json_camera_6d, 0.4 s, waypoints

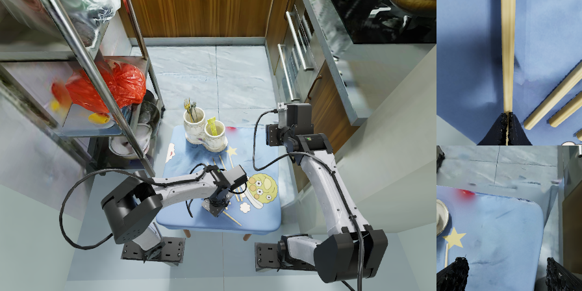R 200 -50 794, -9 -21 97, 99 -8 8, 59. L 3 227 845, 5 54 84, 63 -67 39, 4. Camera 869, 2 -52 -85
{"right": {"position": [0.200, -0.050, 0.794], "rotation": [-0.064, -0.974, -0.216, 0.994, -0.082, 0.075], "gripper": 0.059}, "left": {"position": [0.003, 0.227, 0.845], "rotation": [-0.777, -0.510, 0.369, 0.628, -0.671, 0.394], "gripper": 0.004}}

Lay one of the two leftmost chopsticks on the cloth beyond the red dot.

{"right": {"position": [0.200, -0.050, 0.794], "rotation": [-0.064, -0.975, -0.215, 0.994, -0.082, 0.075], "gripper": 0.060}, "left": {"position": [-0.031, 0.177, 0.834], "rotation": [-0.700, -0.582, 0.415, 0.714, -0.593, 0.372], "gripper": 0.000}}
